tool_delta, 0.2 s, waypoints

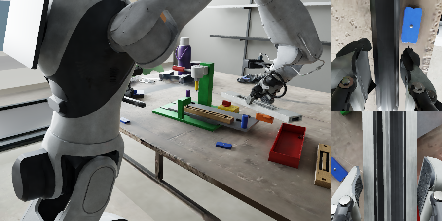R 329 289 850, -24 80 55, 93 3 36, 60. L -183 346 1069, 32 91 -27, -64 0 -76, 28. Camera 445, 0 36 93, 100 0 0

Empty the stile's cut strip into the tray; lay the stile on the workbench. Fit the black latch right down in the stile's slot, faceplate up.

R456492467482497524459 L500499499500500500472
